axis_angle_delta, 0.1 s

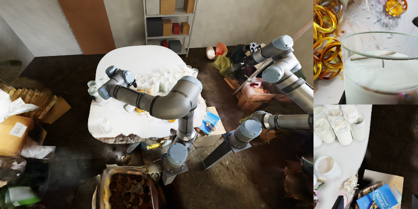R 371 -332 434, 50 2 -87, 1 -100 -2, 88. L 466 439 229, -19 -31 -93, -96 -13 24, 79. Camera -196 467 1023, 58 -19 -79, -31 -95 0

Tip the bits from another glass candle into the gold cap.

left position: -2.5 -0.9 1.6; rotation: 1.00 0.05 0.05 10.5; gripper: 3.9
